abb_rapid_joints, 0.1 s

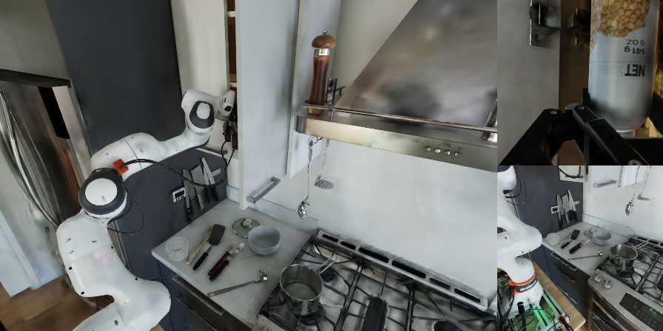R joints -92 -40 79 -82 -9 135 51, 714 90 712, 72 -61 -31, 64 77 -1, 57. Camera -64 -490 988, 67 60 -44, 66 -75 0
MoveAbsJ [-92.1,-39.8,79.3,-82.3,-9.1,134.7,50.9], vmax, fine, tool0;
g_MoveTo 56.7;

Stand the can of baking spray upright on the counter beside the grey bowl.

MoveAbsJ [-81.7,-42.3,71.0,-90.1,-10.7,135.6,52.9], vmax, fine, tool0;
g_MoveTo 16.6;
